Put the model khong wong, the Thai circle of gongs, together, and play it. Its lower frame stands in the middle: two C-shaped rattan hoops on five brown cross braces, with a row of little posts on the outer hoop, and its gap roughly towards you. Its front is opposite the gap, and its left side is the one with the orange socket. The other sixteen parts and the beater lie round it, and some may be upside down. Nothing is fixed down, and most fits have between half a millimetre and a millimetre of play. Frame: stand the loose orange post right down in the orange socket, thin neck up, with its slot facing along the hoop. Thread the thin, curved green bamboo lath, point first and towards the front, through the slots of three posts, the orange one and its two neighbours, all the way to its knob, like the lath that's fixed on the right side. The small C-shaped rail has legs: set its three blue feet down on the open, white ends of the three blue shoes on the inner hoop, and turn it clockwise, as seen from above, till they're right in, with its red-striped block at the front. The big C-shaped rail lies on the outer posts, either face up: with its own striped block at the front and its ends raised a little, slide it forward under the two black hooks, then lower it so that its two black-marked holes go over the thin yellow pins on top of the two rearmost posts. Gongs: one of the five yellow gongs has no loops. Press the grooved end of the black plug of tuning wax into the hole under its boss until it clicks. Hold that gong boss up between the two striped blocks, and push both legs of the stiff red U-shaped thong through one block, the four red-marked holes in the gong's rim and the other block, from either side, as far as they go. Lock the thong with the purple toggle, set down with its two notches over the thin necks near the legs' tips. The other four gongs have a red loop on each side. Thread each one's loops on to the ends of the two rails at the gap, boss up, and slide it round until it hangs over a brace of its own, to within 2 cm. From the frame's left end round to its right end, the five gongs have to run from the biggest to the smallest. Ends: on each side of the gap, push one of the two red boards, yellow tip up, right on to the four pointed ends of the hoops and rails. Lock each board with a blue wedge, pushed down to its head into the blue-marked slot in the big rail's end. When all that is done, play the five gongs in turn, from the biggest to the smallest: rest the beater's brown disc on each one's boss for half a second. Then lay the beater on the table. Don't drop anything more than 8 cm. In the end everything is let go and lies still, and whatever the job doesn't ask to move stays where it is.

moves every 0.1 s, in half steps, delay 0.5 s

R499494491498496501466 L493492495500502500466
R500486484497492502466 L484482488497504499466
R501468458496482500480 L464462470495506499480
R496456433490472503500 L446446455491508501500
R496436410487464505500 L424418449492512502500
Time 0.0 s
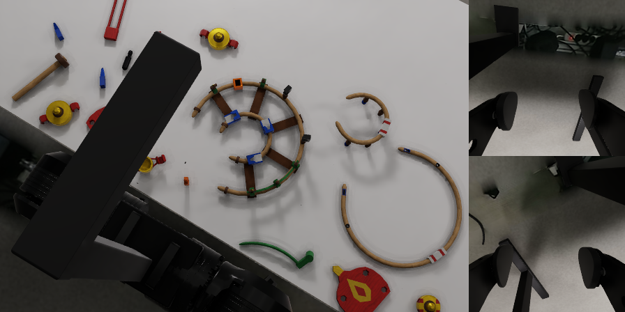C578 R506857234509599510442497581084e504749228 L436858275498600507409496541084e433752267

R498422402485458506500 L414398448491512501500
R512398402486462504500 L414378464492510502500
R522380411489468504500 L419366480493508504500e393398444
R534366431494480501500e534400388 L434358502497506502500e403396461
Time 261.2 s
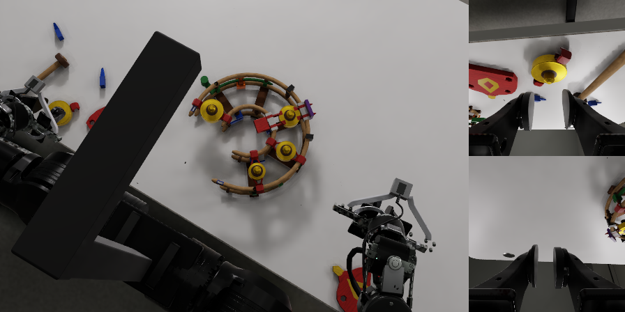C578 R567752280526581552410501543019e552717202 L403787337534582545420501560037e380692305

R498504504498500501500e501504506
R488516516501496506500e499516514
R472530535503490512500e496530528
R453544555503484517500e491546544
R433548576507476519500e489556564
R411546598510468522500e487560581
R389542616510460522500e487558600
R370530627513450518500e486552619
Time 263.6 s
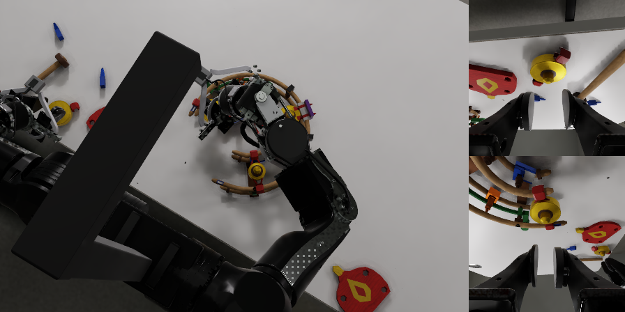C578 R487766334456582537435500424019e538726274 L403787337534582545420500560037e380692305

hold
hold
R500510500500500500508
R499520498498500501508
R498532497498500501505
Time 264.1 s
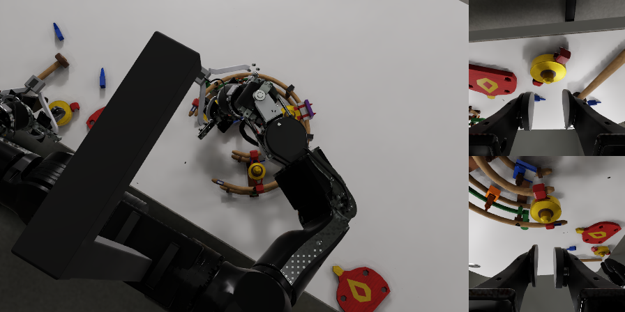C578 R486766335456582537436500423019e538726274 L403787337534582545420500560037e380692305

R495542496
R494540494
R493528492
R494514494
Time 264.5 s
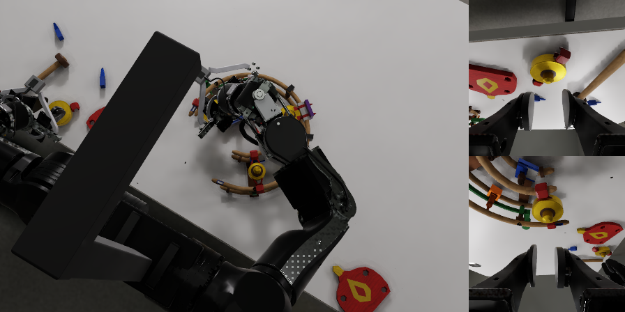C578 R487766336456582538436501424026e537726274 L403787337534582545420500560037e380692305

R497508495
R497506495
R497506495
R497504495
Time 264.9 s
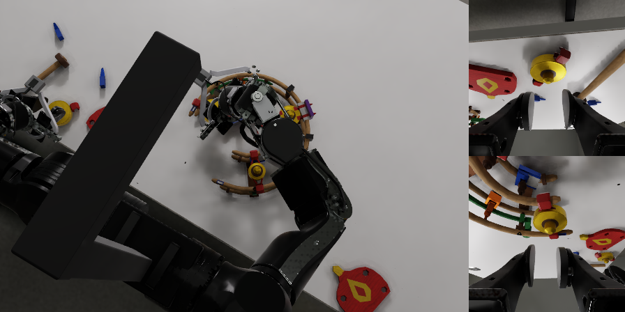C578 R487772336457582538436501423027e536728274 L403787337534582545420500560037e380692305

R497504495
R498502497
hold
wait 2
R500510500
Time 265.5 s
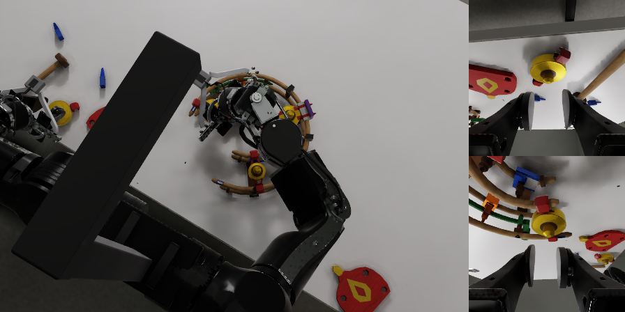C578 R487773336456582537436501423027e536728274 L403787337534582545420500560037e380692305

R500520500
R501530497
R499536498
R498530497
R498524497499498498500
R503510510502498499492
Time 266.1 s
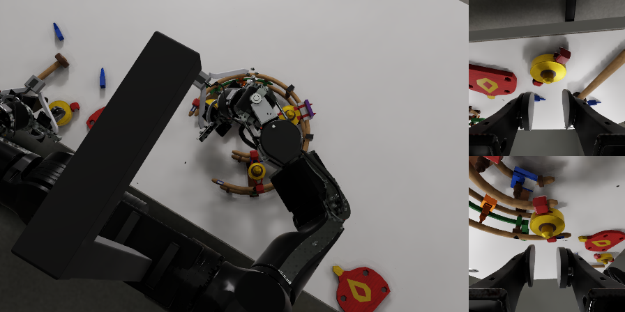C578 R487775336456582537436500423027e536729273 L403787337534582545420500560038e380692305

R512500521502498499492
R527498535502500499495
R542500545
R554500545500514496500e508472525
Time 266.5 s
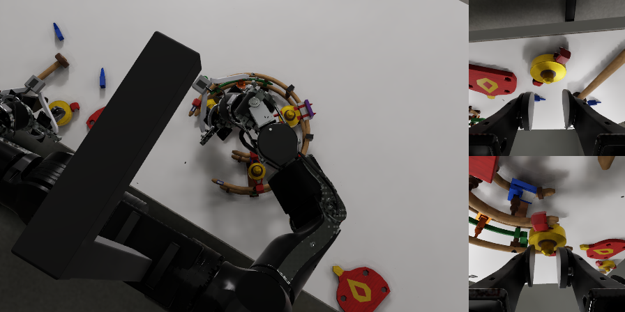C578 R487780335456582537436501423027e534730273 L403787337534582545420500560038e380692305

R560502539499524491500e512478516
R550500526499528494500
R542502517500530496500
R541504511500532496500
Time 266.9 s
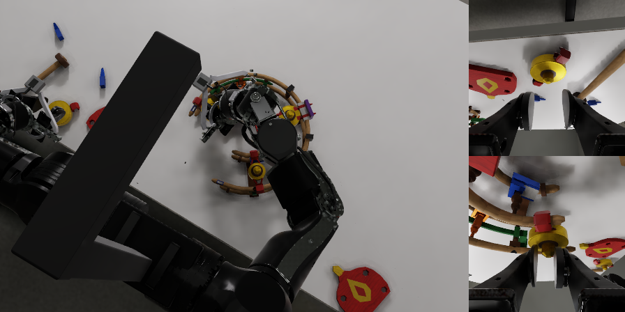C578 R487781339451580535439498421020e534728275 L403787337534582545420500560038e380692305

R539502507499532498500
R534504503499530498500
R537504504499532498500
R536504502499532498500
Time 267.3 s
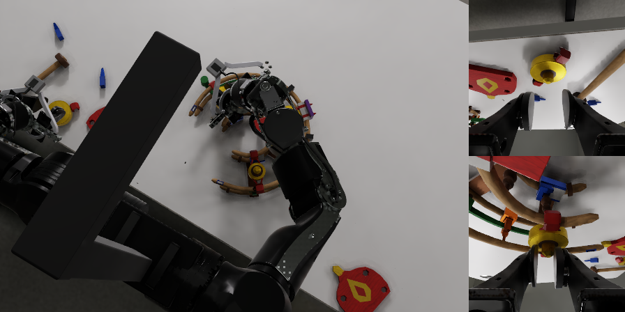C578 R494781345460581543426500433019e534726277 L403787337534582545420500560038e380692305

R538504501499532498500
R538504498498530497500
R538504498498530497500
R540502497499530498500
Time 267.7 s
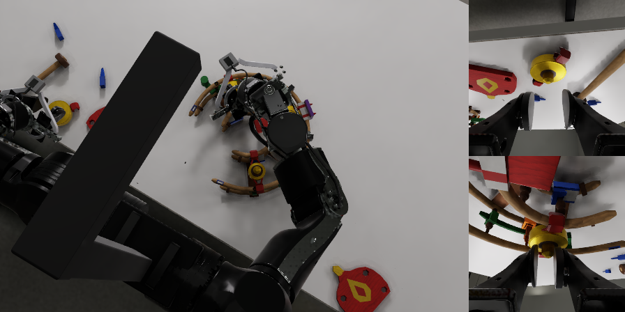C578 R500780347471581551413500450019e535728275 L403787337534582545420500560038e380692305

R543502494499530498500
R546504492499528498500e518498487
R545504490499526498500e518496487
R539502491498518497500
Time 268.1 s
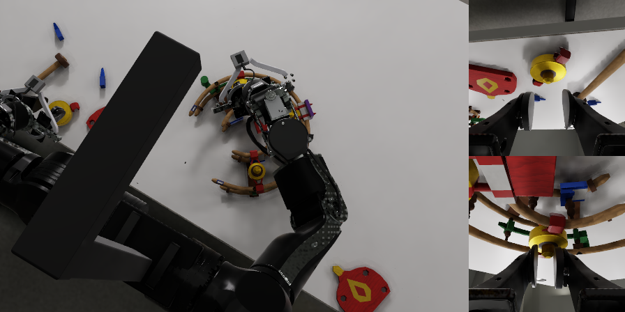C578 R505780348483581556405501470019e535730272 L403787337534582545420500560038e380692305

R528500493499514498500
R519500496499508498500
R514504496
R512502497
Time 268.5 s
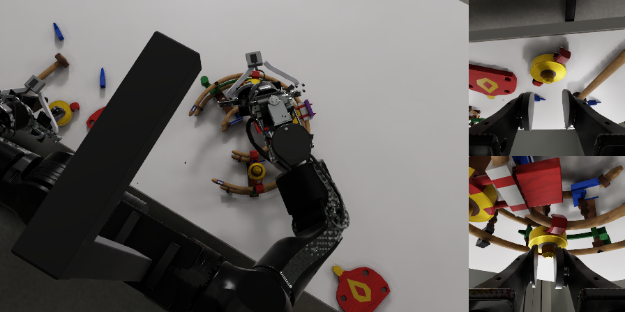C578 R511780347493581559401500489019e536731270 L403787337534582545420500560038e380692305

R511502496
R511502496
R510502497
R506502499
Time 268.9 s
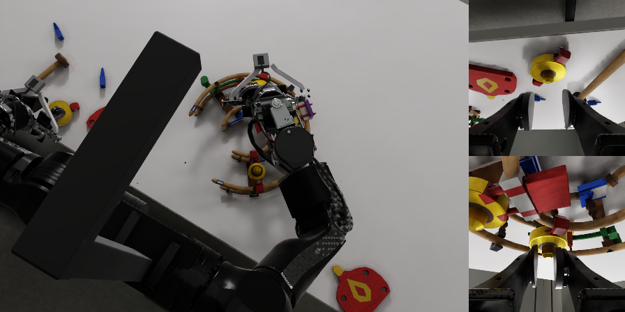C578 R513780347496581558400500493019e537731269 L403787337534582545420500560038e380692305

R506502499
R504500500
R504502500
hold
hold
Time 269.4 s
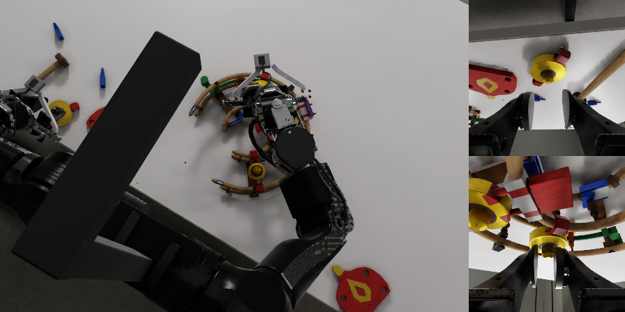C578 R514781346497581558400501494019e537730269 L403787337534582545420500560038e380693304

hold
L499510503
L500520507
L503528505
L505532504
L505528501
L505520501
L504508502
L503502501
L501500502502500499463
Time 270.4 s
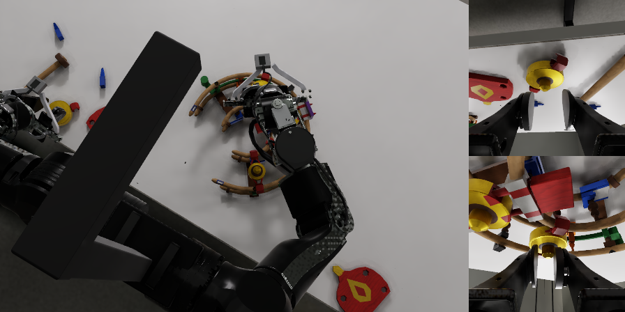C578 R514781346497581558400501493019e537730269 L402792338533583545420499560038e380697302

L501500502502502499463
L503500501499502498478
L501500502499500498485
L501500502500500500485
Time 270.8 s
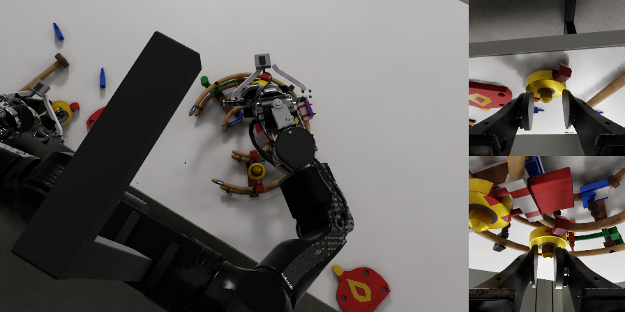C578 R514781346497581558400501493019e537730269 L402794338533583546420500560038e380701301

L500500500500500500485
hold
hold
hold
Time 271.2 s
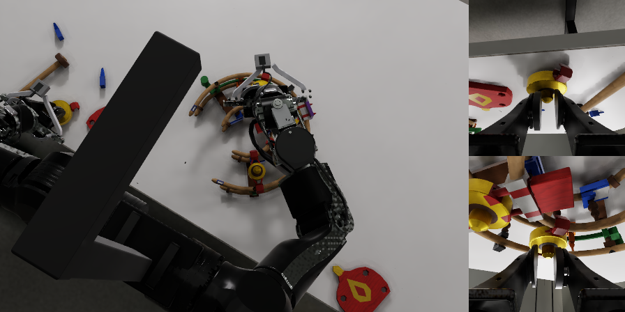C578 R514781346497581558400501493019e537730269 L402794338534582545420500560016e380701301

hold
R497488499 L500488500
R495478499 L499476503
R495456491 L507454496497502499490
R492436486504496502500 L513438495497504499490
R498416485507498505500 L551446477490514494490
R504410479507500505500 L582462462483520491490
R526416453505504504500 L607476454480524486490
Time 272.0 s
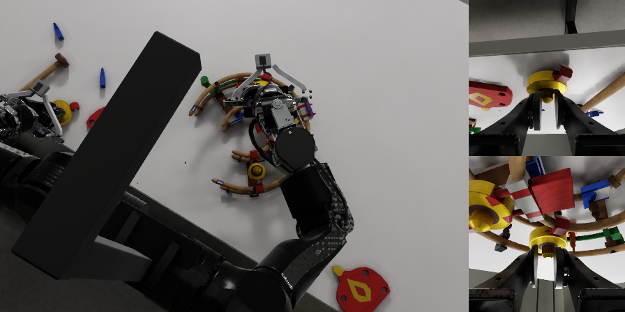C578 R515780345499582557400502496019e539730268 L402793338534583545420501560016e380698302

R545426430504510502500 L614482457482528485490
R562442413504514502500 L621480466488530484490
R566454406504516502500 L626484466490532483490
R568470398501516502500 L628484469495534484490
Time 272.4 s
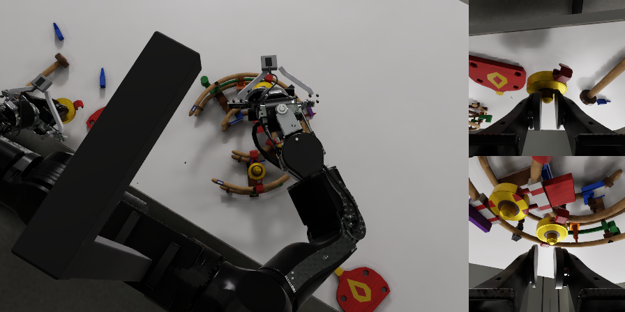C578 R518769340501583556400502499019e545728264 L412784333540584536424509564016e381691306

R568476398501516502500 L629484475500534484490
R568482395501516502500 L631484482504538484490
R567484396501516502500 L631486486508540486490e533606490
R566490394498518501500 L629486494516540488490e547606498
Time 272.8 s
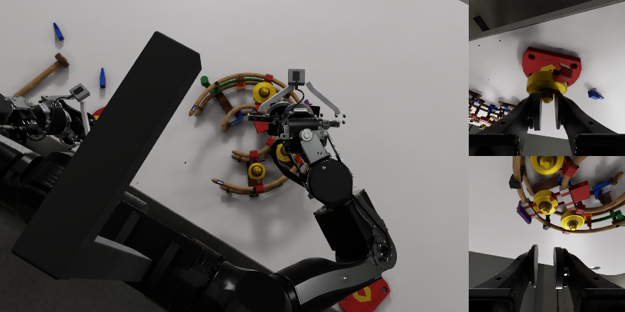C578 R532757325508581557401502512019e555723251 L433782324551585516440522577016e381694305

R565492397498518501500 L629486499521540488490
R557496407498514501500 L612486506524536490490
R550500415497512502500e491440413 L597488511526532494490
R532502432497508502500e489450434 L575490517520524495490
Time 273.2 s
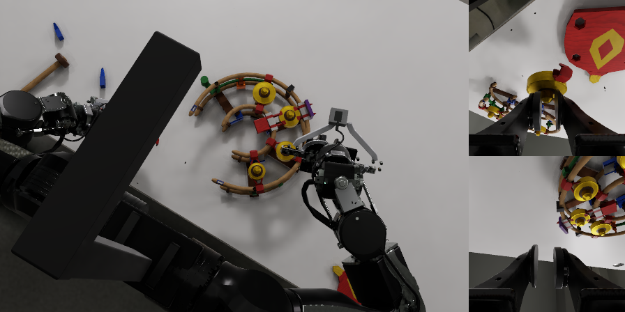C578 R548753306516581556404501526019e561716230 L454782318556583501464523591016e385710303

R520506447498506504500 L560490520516516495490
R506508462499502505500 L538494522508508498490
R499504475498502504500 L523494519
R489504490 L512496509
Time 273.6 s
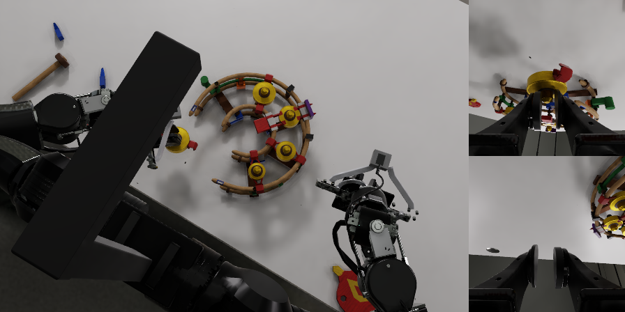C578 R563751288525581554408502539019e562705210 L474781319557582500489507599016e394725305

R482500501501496506500 L506498503
R481498507503496505500 L503498498
R483498507503496505500 L503498498
R482498508503496505500 L503498498
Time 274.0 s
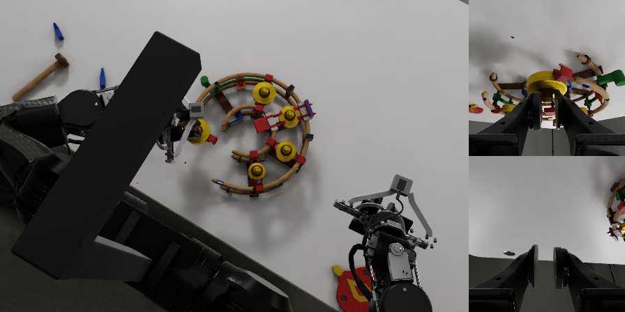C578 R568752280528581551410503544019e561697203 L482780323558581501497501600016e401730308

R482498508503496505500
R485498506502496503500
R489498504
R493500504
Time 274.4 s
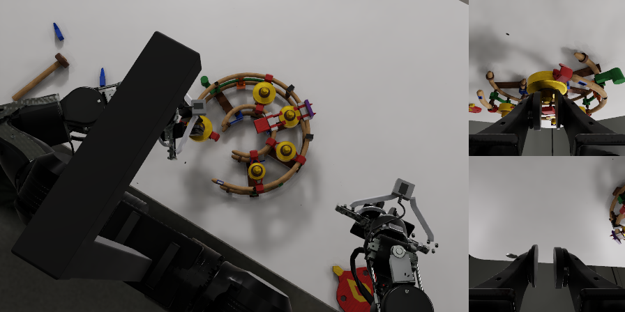C578 R568752279528582550410503544019e561695202 L483780324558581501497501600016e402730309

R495502503
R497502502
hold
hold
hold
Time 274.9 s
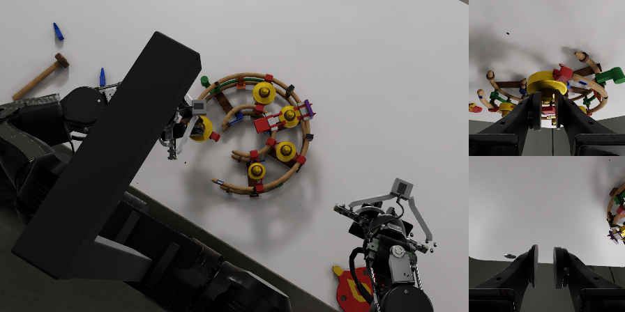C578 R567752280526582551410502543019e561696202 L483780323558581501497501600016e402730309

L502500503
L505500509500502500490
L510502517
L514504524
L513502522
L511500519
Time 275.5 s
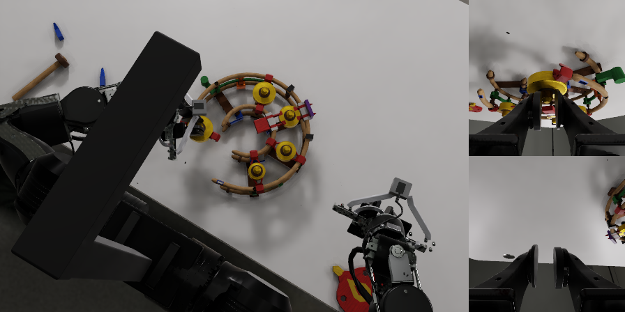C578 R567752280526582551410502543019e561696202 L483780323559581500497501600016e403730309

L506500510
L500500504
hold
hold
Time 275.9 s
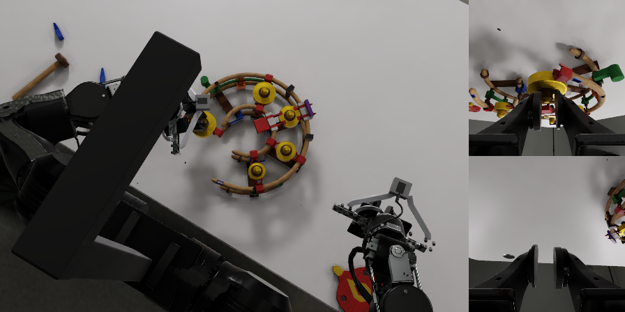C578 R567752280526582551410502543019e561696202 L485780327559581500498501600016e405731310

hold
hold
hold
L501502506
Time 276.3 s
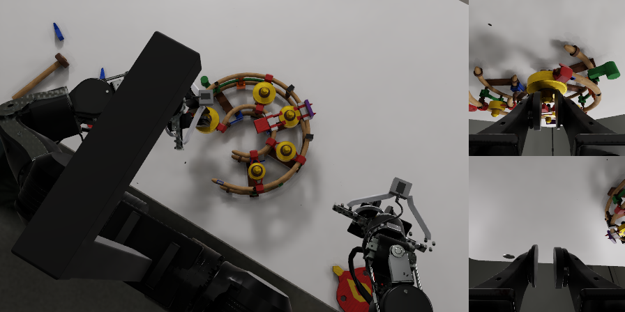C578 R567752280526582551410502543019e561696202 L486780328559581500498501600016e406731311

L506502510
L512500521
L517498525
L516498523
L513498518
L508498509
L505498504
hold
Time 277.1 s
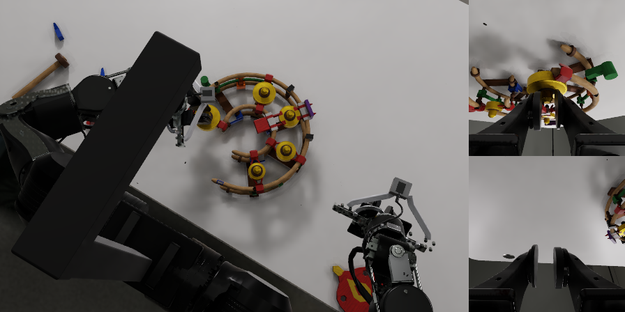C578 R567752280526582551410502543019e561696202 L487780331558581499499502600016e408732312

hold
hold
hold
L500500500500500500514
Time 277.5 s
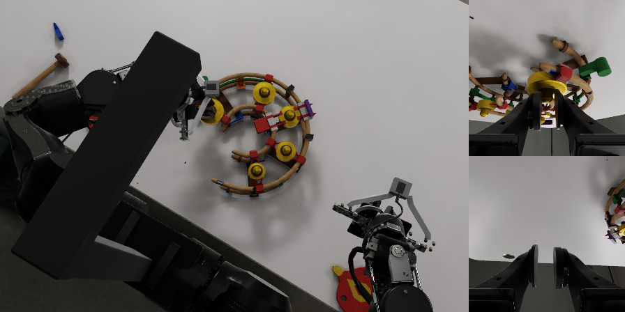C578 R567752280526582551410502543019e561696202 L489780333558581500498501600016e410732314

L500500500500500500510
L500500500500500500506
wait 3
L499502498501500506500
L499502498501502513500
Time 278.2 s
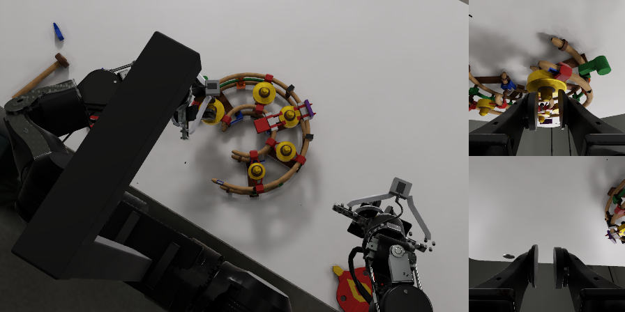C578 R567752280526582551410502543019e561696202 L489780333558581500498501600026e410732314

L502500499501504530500
L502500499503506540500
L506498503504506542493
L508498507502504538493
L523496524500508521500
L535496540502510503500
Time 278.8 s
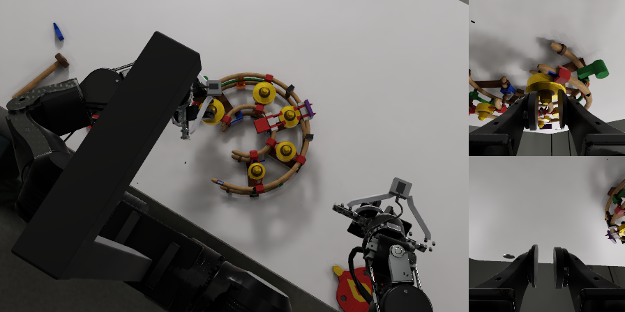C578 R567752280526582551410502543019e561696202 L487781334548587500498501600025e414732316

L535496544503512501500
L535498540503514501500e541472534
L529496530503510501500e530470531
L517496525505506501500
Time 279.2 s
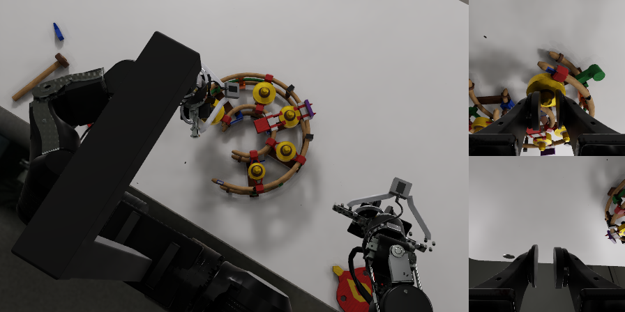C578 R567752280526582551410502543019e561696202 L488781334525597498503502600019e424731321

L506498515
L501500509
L498500508
L498500508
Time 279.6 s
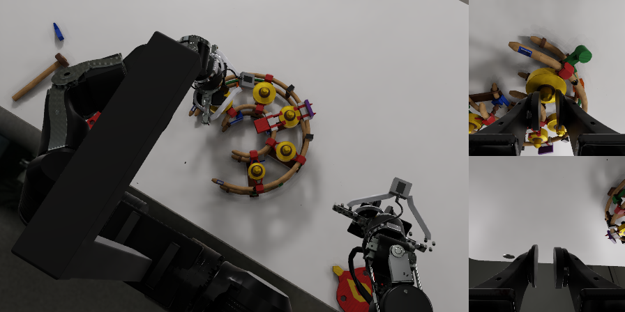C578 R567752280526582551410502543019e561696202 L495781340525597496512502599019e431729326

L497500506
L497500506
L497500506
L499500505
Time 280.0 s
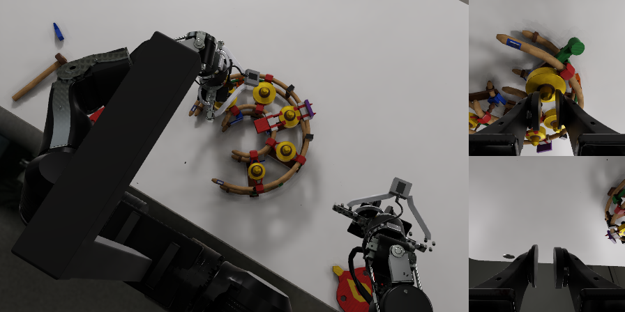C578 R567752280526582551410502543019e561696202 L496781341525597496514501599019e433727327

L499500505
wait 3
L497488499
L498474497
L497450499
L499432503498500497500
L469456499493486504519e469460523
L435486496489472513519e452462514
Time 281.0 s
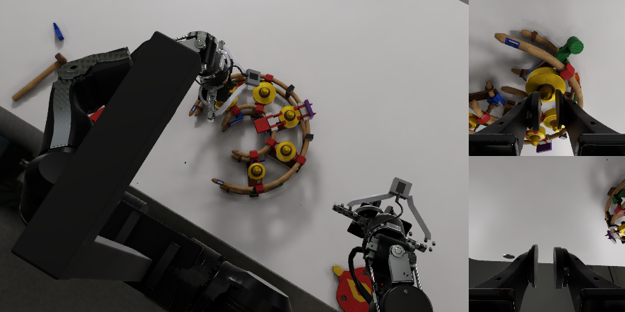C578 R567752280526582551410502543019e561696202 L496781342525597497513500599019e433727328

L401508493488464523510
L389514488487460526500
L384522480487460526500
L385526477487460526500e431474485
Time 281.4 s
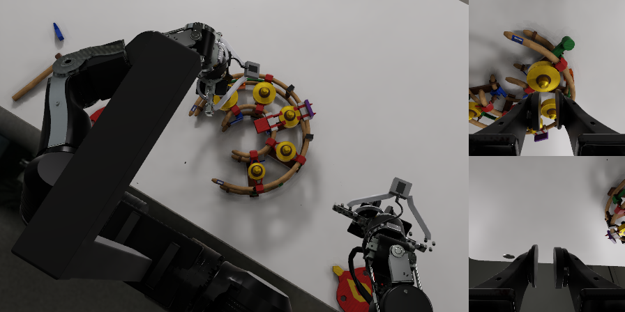C578 R567752280526582551410502543019e561696202 L495771343524597498507501600027e430723330

L385534474489462525500e435476484
L386540476493464527500
L401550472493470523500
L414562467492476521500
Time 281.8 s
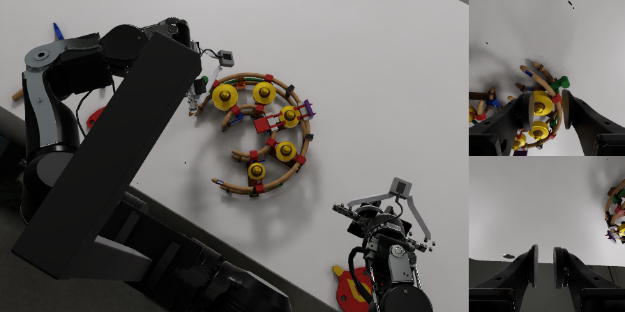C578 R567752280526582551410502543019e561696202 L474773343508600497477505597037e419718330

L442564472492484514500
L464562475493492508500
L484546477493496504500
L496532477491500501500
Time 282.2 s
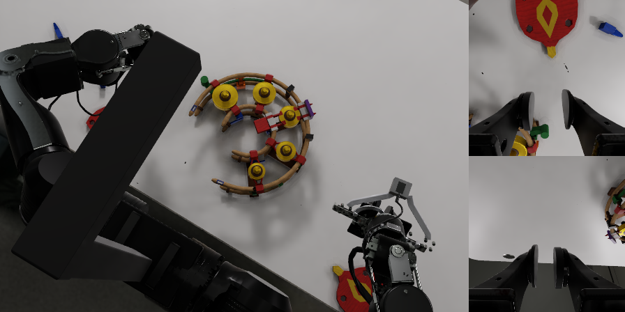C578 R567752280526582551410502543019e561696202 L454781341492600494452502588037e409716327

L503516482495500499500
L504508484
L506504483494502497500
L507504484494502497500
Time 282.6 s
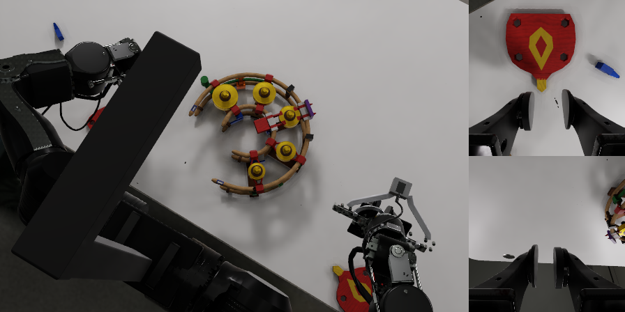C578 R567752280526582551410502543019e561696202 L444791339484598492444498582037e407718324

L505504485495502499500
L505502488
L504502491
L502500496
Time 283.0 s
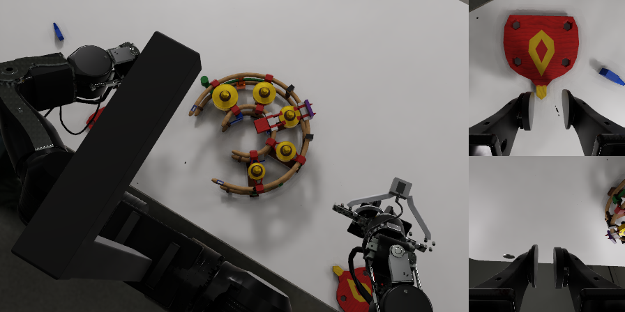C578 R567752280526582551410502543019e561696202 L444793339484598492443498582037e407719323

hold
hold
hold
L498510501
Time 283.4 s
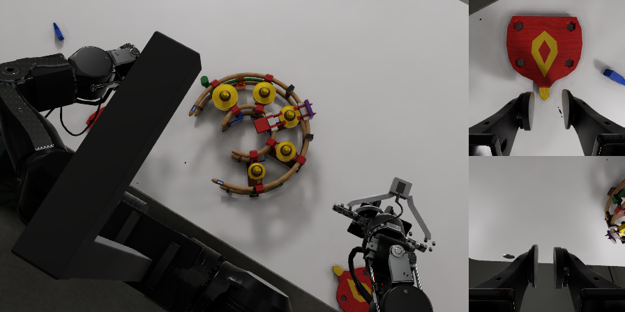C578 R567752280526582551410502543019e561696202 L444793337484598490443499582037e407719323

L498522501500498500500
L497530499
L498534497
L499528498
L499520498e505522488
